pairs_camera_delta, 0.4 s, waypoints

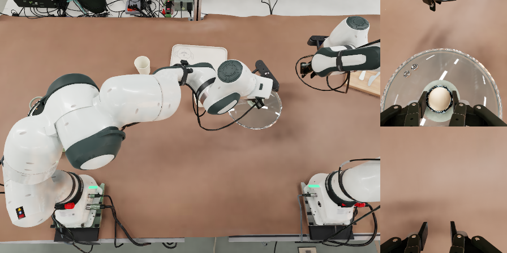R 559 -243 1076, 3 27 96, 100 7 -5, 39. L 275 -119 937, 48 10 87, 44 83 -34, 43. Camera 1033, 1 -36 -93

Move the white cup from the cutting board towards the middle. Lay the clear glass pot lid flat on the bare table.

R: position x=+135 y=-17 z=+15 rotation rx=+3.7 ry=+3.8 rz=+12.7 grip=-1 | L: position x=+69 y=+32 z=+91 rotation rx=+1.2 ry=-1.3 rz=-0.7 grip=-39
